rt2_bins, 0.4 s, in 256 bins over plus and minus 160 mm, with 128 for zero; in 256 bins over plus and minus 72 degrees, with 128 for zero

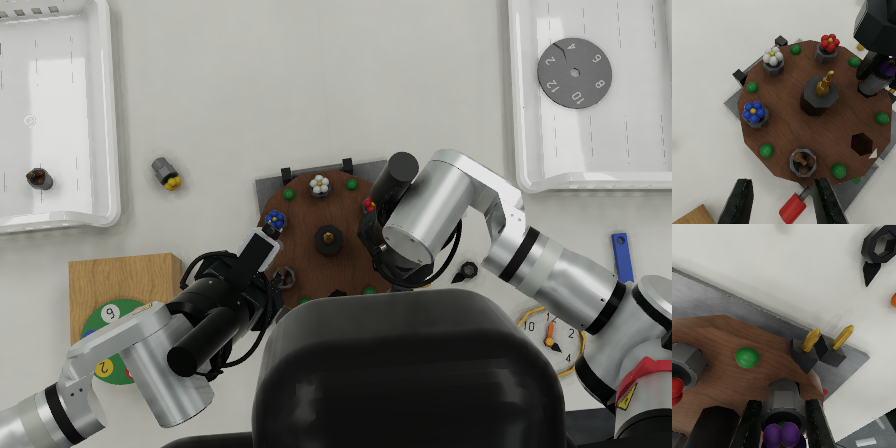R 285 -70 94, -10 17 -98, -85 -52 0, 30. L 267 107 146, 45 -37 -81, -64 -77 -1, 41. Camera 134 10 1181, 18 -1 -98, -7 -100 0

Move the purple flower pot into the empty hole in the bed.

0 125 134 120 109 116 128 255 128 128 128 128 128 128 134
